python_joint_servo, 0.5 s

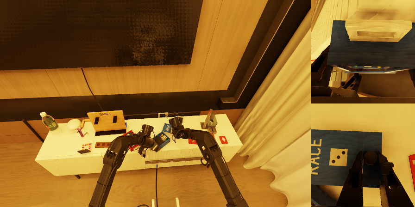R joints 27 130 -115 8 -38 24, 571 -154 61, 67 -22 -71, -29 -96 2, 16. L joints -32 128 -108 15 -1 -152, 479 19 28, 32 -46 -83, 80 60 -2, 84. Camera -51 62 965, 70 -5 -71, -6 -100 1
right.servo_j([0.466, 2.269, -2.003, 0.145, -0.661, 0.415])
right.gripper.move(0.016)
left.servo_j([-0.559, 2.240, -1.881, 0.260, -0.021, -2.651])
left.gripper.move(0.084)

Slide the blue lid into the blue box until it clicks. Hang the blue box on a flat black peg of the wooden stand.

right.servo_j([0.280, 2.171, -1.944, 0.065, -0.025, -0.088])
right.gripper.move(0.000)
left.servo_j([-0.560, 2.244, -1.896, 0.265, -0.020, -2.655])
left.gripper.move(0.068)
